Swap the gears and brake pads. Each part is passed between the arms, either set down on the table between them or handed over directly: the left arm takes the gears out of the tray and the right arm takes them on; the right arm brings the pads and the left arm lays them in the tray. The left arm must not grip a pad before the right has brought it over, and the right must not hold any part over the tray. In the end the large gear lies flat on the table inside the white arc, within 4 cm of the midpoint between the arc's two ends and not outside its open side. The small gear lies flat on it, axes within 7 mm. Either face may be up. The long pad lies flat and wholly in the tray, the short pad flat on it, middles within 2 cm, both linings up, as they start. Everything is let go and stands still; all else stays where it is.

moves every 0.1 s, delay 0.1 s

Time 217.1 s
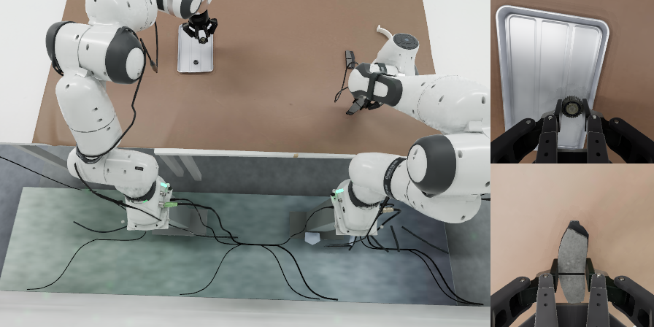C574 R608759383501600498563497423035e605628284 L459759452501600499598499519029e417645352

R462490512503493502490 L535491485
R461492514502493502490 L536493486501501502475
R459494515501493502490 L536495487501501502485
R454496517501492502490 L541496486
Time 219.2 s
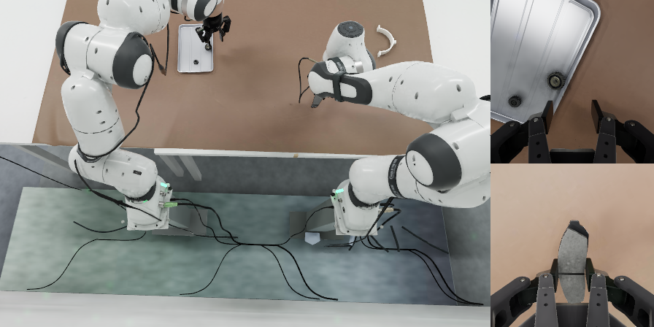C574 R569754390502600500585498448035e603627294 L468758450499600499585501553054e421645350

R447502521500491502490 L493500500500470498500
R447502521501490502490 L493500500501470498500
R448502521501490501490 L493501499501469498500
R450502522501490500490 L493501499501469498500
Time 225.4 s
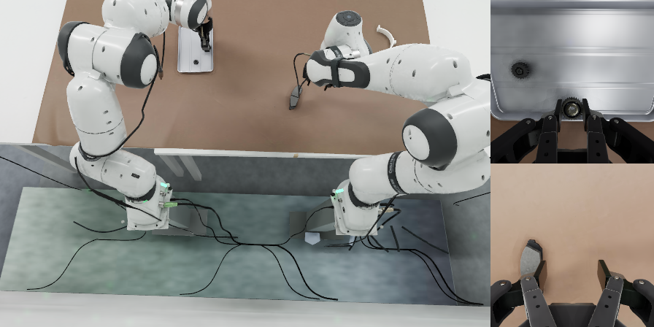C574 R567755399500600501595501468064e603627304 L460765450500600499494501600029e423645350

R452509491499504500500 L534468497501519499490
R459519494499504500500 L541478496501521500490
R467529496499504500500 L543486497500522500490
R475534498499503500500 L541492499501522501490
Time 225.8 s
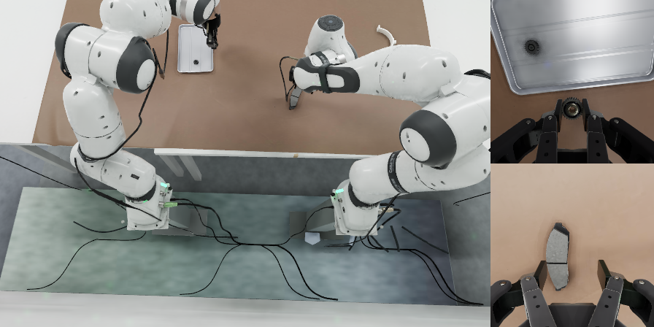C574 R555758396499600501594501466064e601628307 L472757446501600499511501599029e424643347

R483533500 L541495501501522501490
R490529501 L541497503501522502490
R495520503 L542499504501523502490
R497513503501501497500 L543501506502523502490
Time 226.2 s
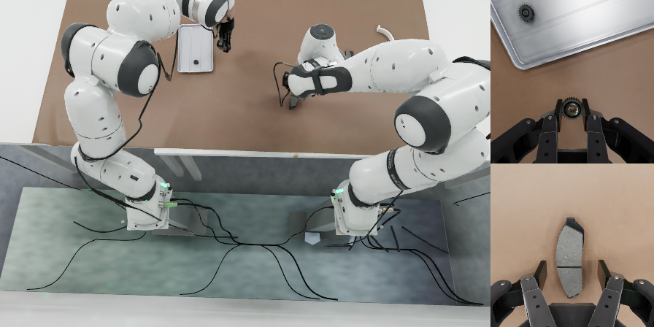C574 R551766395497600499593502464064e600628314 L485755440502600498530501596029e427644346

R498507503501500497500 L544504508502523502490
R498504503501500497500 L545506508502523502490
R498503503501500497500 L545510509502523502490
R499503503501500497500 L544513509502523502490
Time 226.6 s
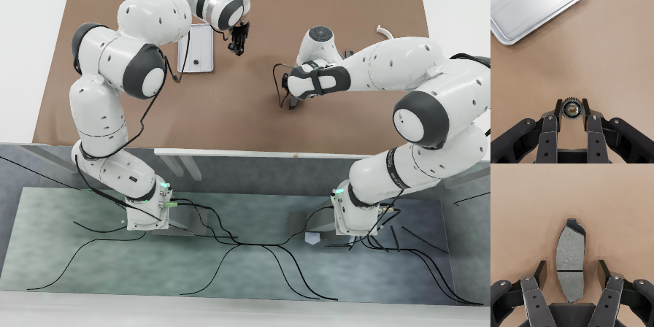C574 R551767395497600499593502464064e599629316 L496756437502600499546500589029e430645347

R499503502501500497460 L535522511502521502490
R498503502501500497460 L527529513502519502490
R498503501500500498460 L516529516502514502490
R498502500500500499460 L509527520502509501490
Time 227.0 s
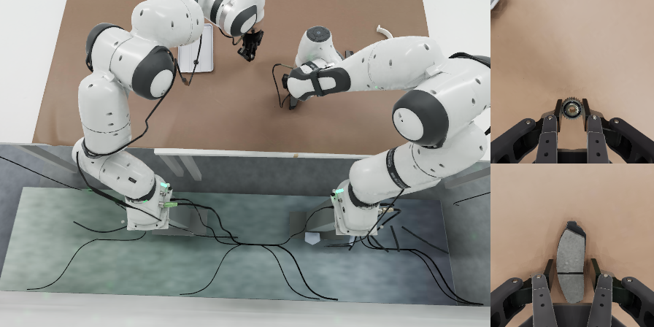C574 R551768396500600501593500464034e599629316 L506762434501600497561502579029e435650350

R499501500500500500465 L506519521503506501490
R500501499500500500465 L505512521503505500490
R500494499500500500465 L504506520503505500490
R500487499 L504503519503505500490
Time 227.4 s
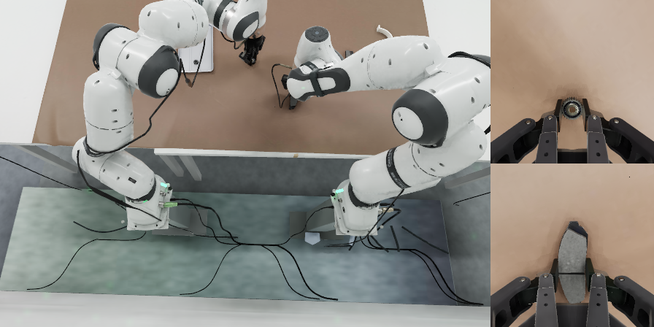C574 R551768396500600501593500464035e599629317 L507767434500600497563502578029e437652352

R494475501500497500490 L504502519503505500490
R489464502500494500490 L503502519503505500490
R479461505500491500490 L503502519503504500515
R472461506500488500490 L503503517503503500515
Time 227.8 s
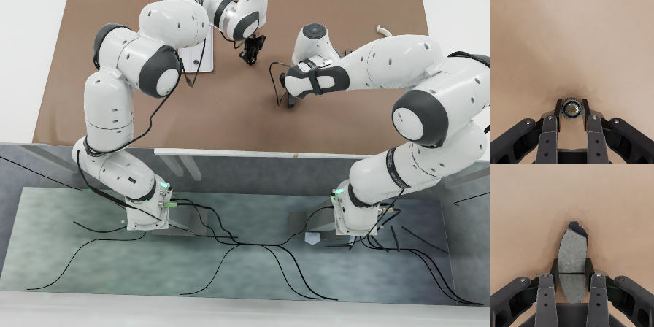C574 R547764398500600500594500467035e599629316 L507767436500600498564501577029e437653353

R468467506500487500490 L503503512502502500515
R466475507500487500490 L503502507501501500508
R475483506500490500490 L501490502
R483490505499492500490 L500477499500501500500
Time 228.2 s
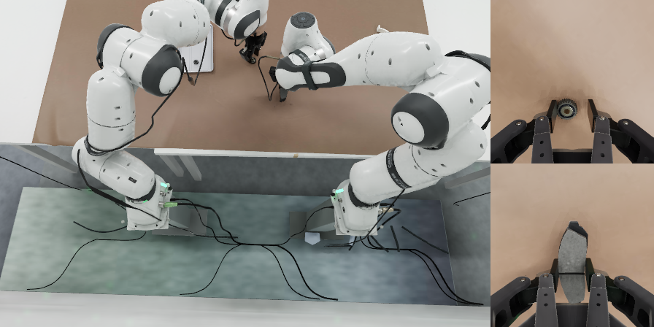C574 R536756399500600501597501477035e598629317 L508768440500600500566500575044e437655354

R493494504499494499490 L486468497500505500500
R500495503499496499490 L473463493499509501500
R502494501499497499490 L471469490499508501500
R503492500 L462475486499508501500
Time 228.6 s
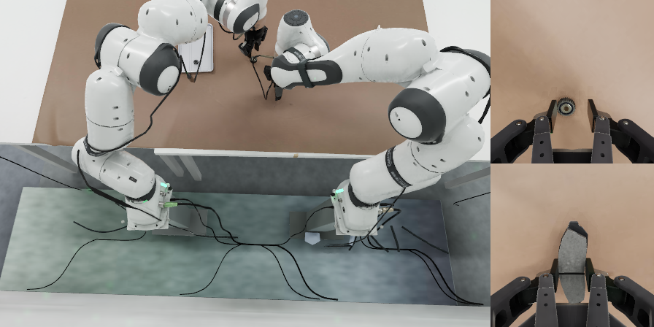C574 R534757400500600501598501479035e597630319 L506761443501600501571498571044e435653354

R504491500 L455483481499509501500
R504491500 L447488477498511501500
R503492500 L455490477498508501500
R504493500 L455491477499508500505
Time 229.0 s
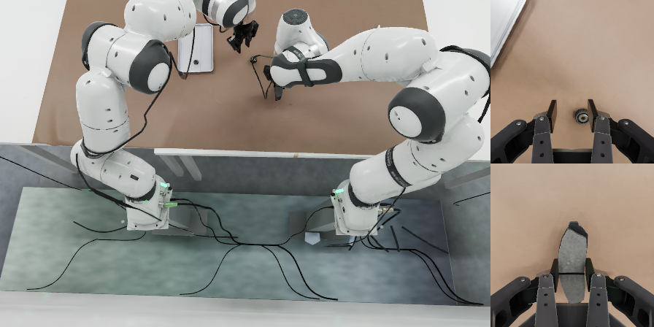C574 R534756400500600500598500481035e597630320 L494758443499600500578500563044e430649351

R504495500 L455492477499509499500
R504496499 L451493476499511499500
R504496499 L459494477499508499500
R504497499 L458494476499507498500
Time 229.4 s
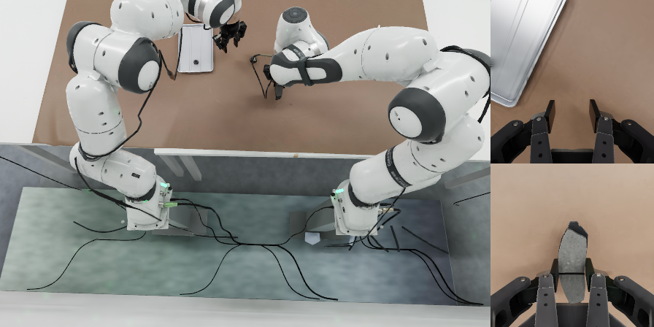C574 R534756401500600500598500482035e597630319 L481758443498600500585501553049e425645349

R504498499 L457495476499508498500
R503500499 L454495475499509498500
R503502498 L461495476499507497500
R502502498 L464495476499506497500
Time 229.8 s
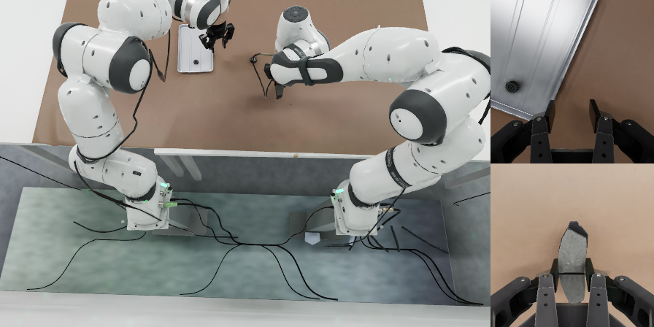C574 R535755401501600500598499481035e597630318 L469758442498600501590502544049e421642346

R501502499 L469495477499505497500
R499501500 L472496477499505497500
L475496478499504497500
R498500500 L479496479499502497500
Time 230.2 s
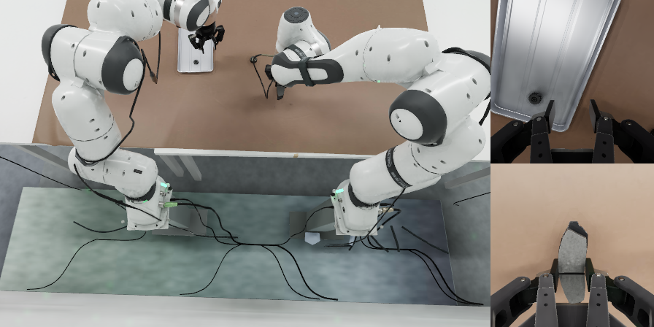C574 R535755400501600500598499481035e597630318 L461759441498600500593502536049e418640344

R498500500 L482495480499501497500
R498500500 L485495481499501497500
R498500500 L486495481
R498500500 L487495481500500497500
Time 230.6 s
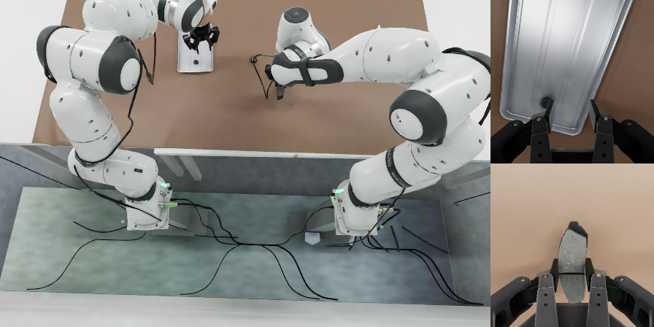C574 R535755400501600500598499481035e597630318 L457760441498600500594502533049e417639343

L487495481
L487494481500500497500
L490494481
L492493482499498497500
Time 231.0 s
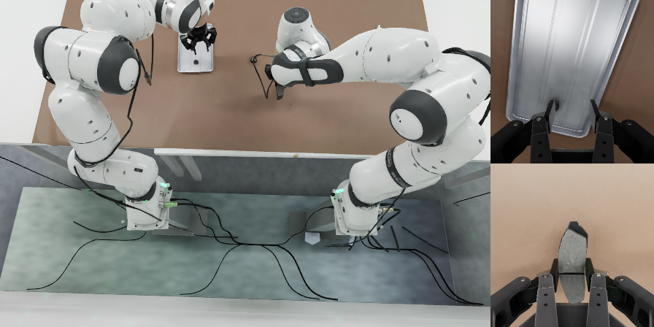C574 R535755400501600500598499481035e597630318 L454760441498600501595502530049e416639342

L495493482499497497500
L496493482499497497500
L496493482499497497500
L496493482499497497500
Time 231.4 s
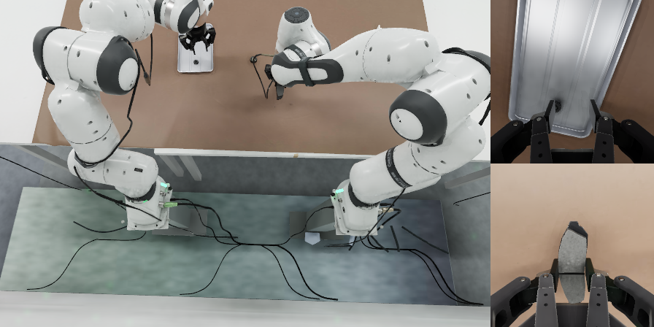C574 R535755400500600500598500481035e597630318 L454760440499600500595501531049e416638341

L496494483
L496495486
L499498490
L501500495
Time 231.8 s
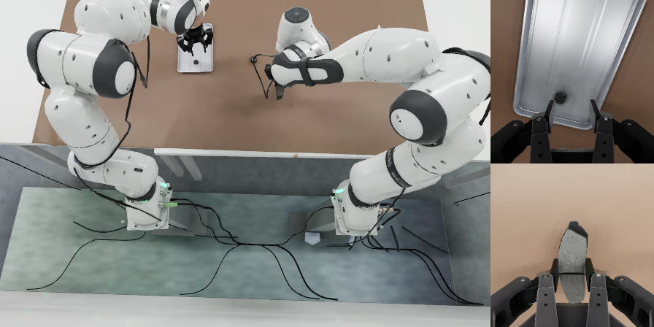C574 R535755400500600500598500481035e597630318 L452758436501600500594500533049e415637338

L503502499
L503503502
L502503504
L501503504
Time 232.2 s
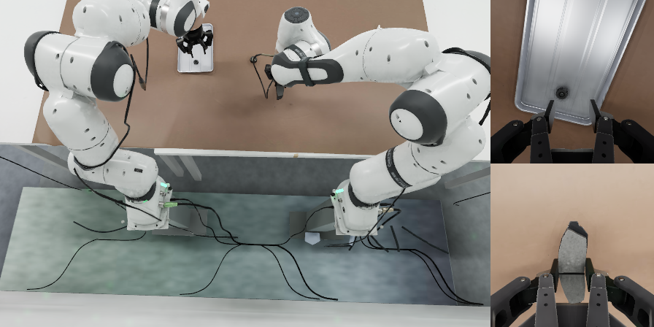C574 R535755400500600500598500481035e597630318 L453758435501600500595500533049e415636337

L501503504
L501503504
L501503504
L501503504
L501503504
L501502504
L501501503
L501500502
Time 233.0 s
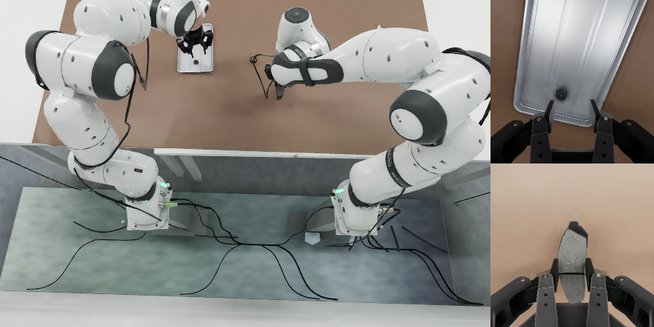C574 R535755400500600500598500481035e597630318 L453758436501600500594499533049e415636337

hold
hold
hold
hold
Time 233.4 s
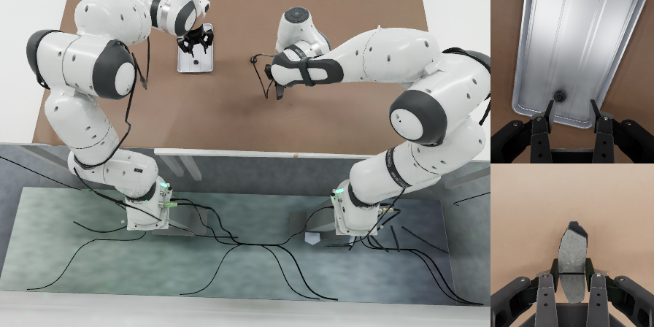C574 R535755400500600500598500481035e597630318 L453758436501600500594499533049e415637338

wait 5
R485500504500495500490 L494507495
R471501508500491500490 L489516491
R457502512500487500490 L484524487
R462504514500489500490 L485522490
R461509518499489499490 L489521494
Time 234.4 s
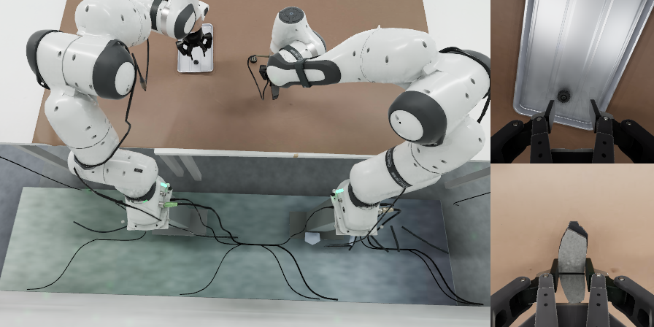C574 R526753400498600502599502490035e596630320 L451763434500600499594500534049e415637338

R461512522498488498490 L493518498
R457515524498486497490 L495513500
R453517525498485497490 L495510501
R455525524498485497490 L495507501
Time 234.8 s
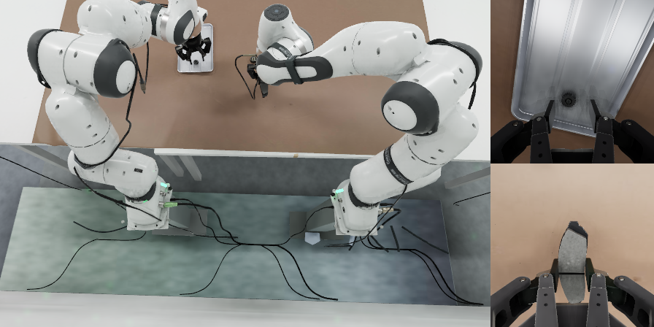C574 R517753402497600502600503501035e593633326 L450766433500600498594500534049e415637339

R459532523498485497490 L495505501
R473537520499489497490 L495504501
R485540517499493497490 L495503501
R494534515499496497490 L495503500
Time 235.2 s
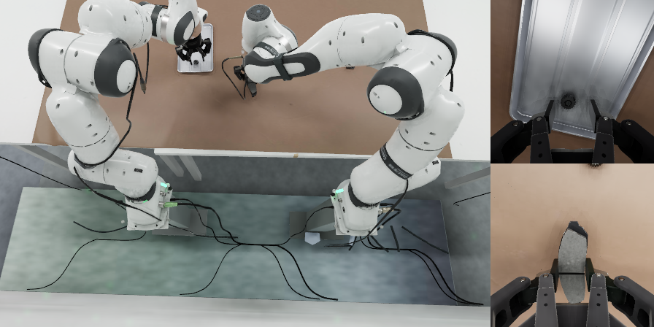C574 R505761405498600500599502514035e589638337 L450767433501600499594500533049e415637340

R497527515501498497490 L496502500
R498519516501499498490 L498501499501501501460
R498515516502499498490 L499500500501501501460
R498512515502499498490 L500499500500501501460
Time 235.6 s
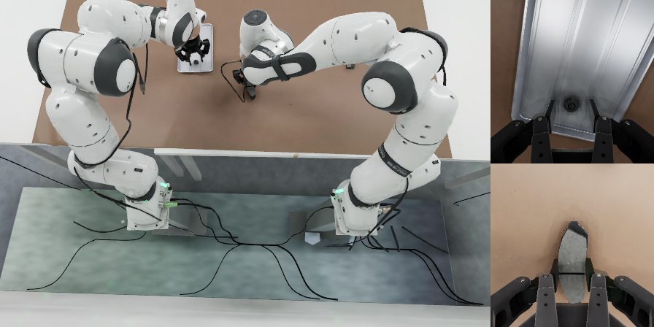C574 R505765405498600498599502515035e588641341 L449768433501600500594499533031e415637340

R498512515502499498490 L500499500500501501469
R498512514502499498490 L500496500500501501480
R499512514502499498490 L500494499500500501480
R498512512501500498515 L500481499500500501480
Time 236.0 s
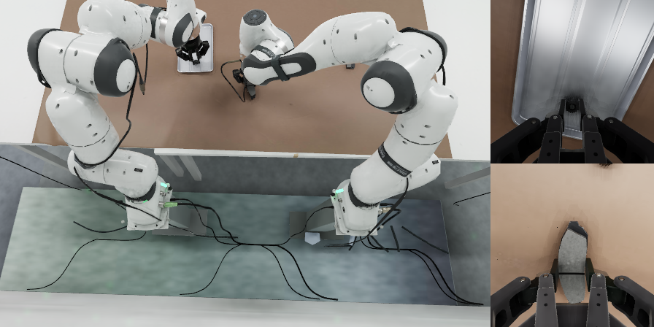C574 R505765407499600500599501517035e587642342 L449768433501600500595500532020e415637339

R498510509501501499515 L500469500
R498500505500501499515 L499459499
R499490501500501499511 L499453498
R501476505500495499500 L499463496
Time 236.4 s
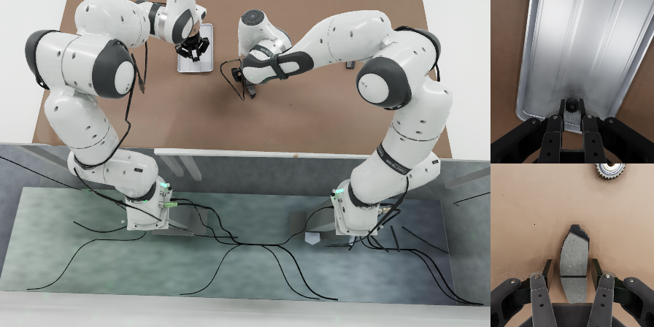C574 R504767410499600500599501517049e586644344 L449763434500600500595500532020e415636338

R503465508500490498500 L499475496
R505466507499489498500 L500487495
R506472516499485498500 L500493496
R507480524498482498500 L500495496
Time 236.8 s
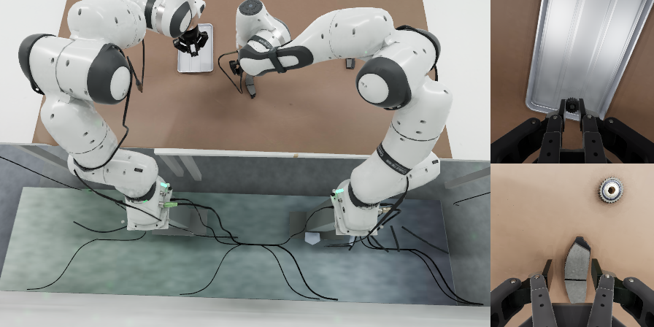C574 R502759415499600502597500525049e586644345 L449756434500600501595500532020e414635334

R507487527498482499500 L500495496
R506495534497481499507 L501495497
R503502539497480499507 L501495498
R502505537497481499507 L501495499
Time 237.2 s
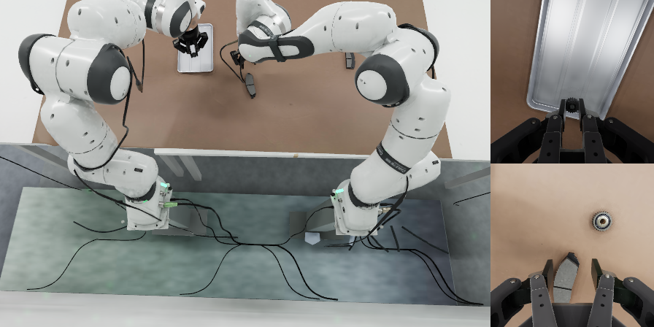C574 R503755426500600503590499543056e586647348 L449756433499600500595501532020e414635334

R500505536497482499500 L501496499
R499504532497483499500 L501498499
R500501528497485499500
R500500523497487499500
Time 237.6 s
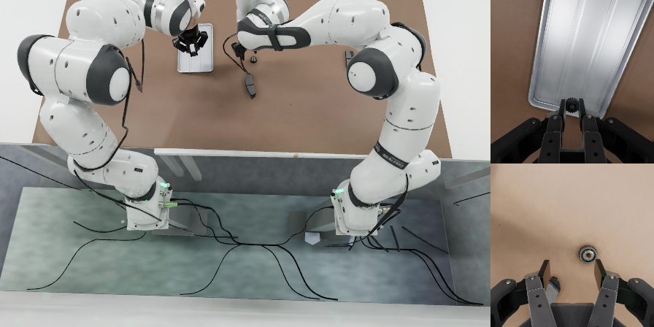C574 R503757437500600503583499556056e584653355 L449755433499600500595501532020e414634333

R501499517497489499500 L501501499
R501498512497490500500
R501498509497491500500
R501497506498492499500
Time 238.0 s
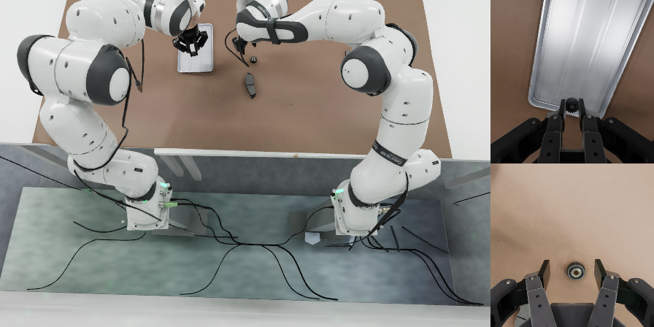C574 R503758443499600502578499563056e583658359 L449755433499600500595501532020e414634333

R501497505498493499500
R501497504498493499500
R500498504497493499500
R500498502497494499500
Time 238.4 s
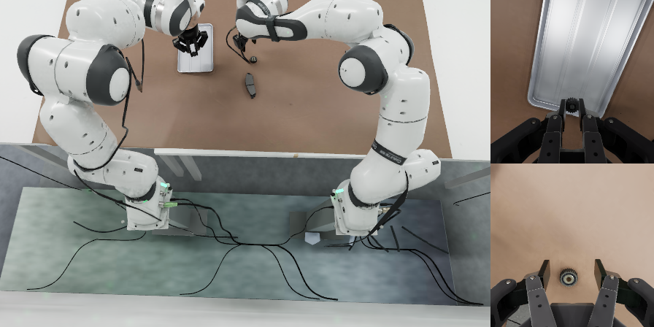C574 R503758447500600502575499566056e583661361 L449755433500600500595500533020e414634333

R500498500497495499500
R500497497498496500500
R500497495498496500500
R501496494498496499500
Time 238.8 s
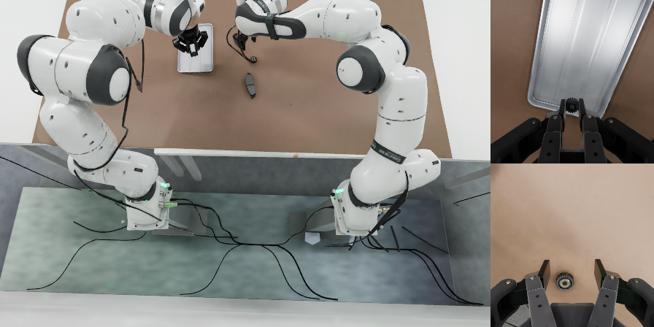C574 R503758448500600502574499568056e582662362 L449755433500600500595500533020e414634333

R501496494498497499500
R501496494498498500500
R500497495
R500498496
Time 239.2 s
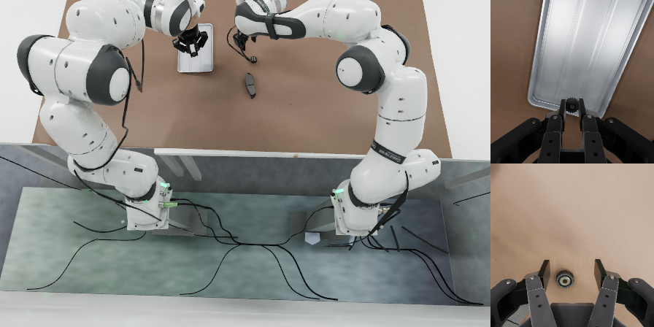C574 R503758447500600501572499569056e582662362 L449755433500600500595500533020e414634333

R501498497
R501498498
R502498499
R502498499
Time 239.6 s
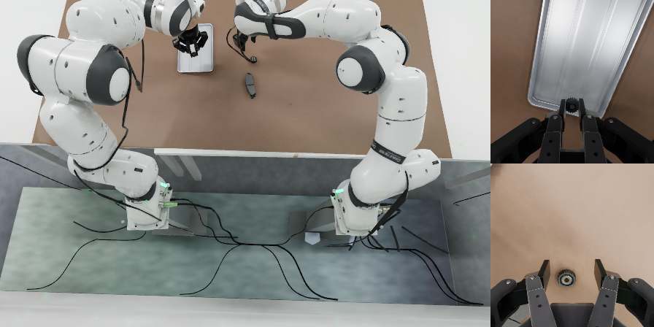C574 R503758447500600501572499570056e582662362 L449755433500600500595500532020e414634333

R502499499
R501499498
R500499498
R500500497
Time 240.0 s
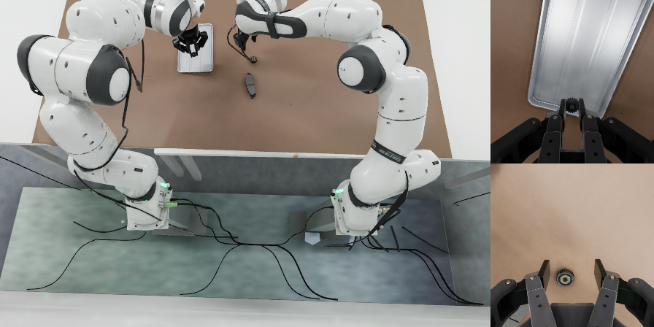C574 R503757447500600500572500570056e583662362 L449755433500600500595500532020e414634333

R500500497
R500500498
R500500498
R507502488
R514503478
R518512473
R520519473
R515524480
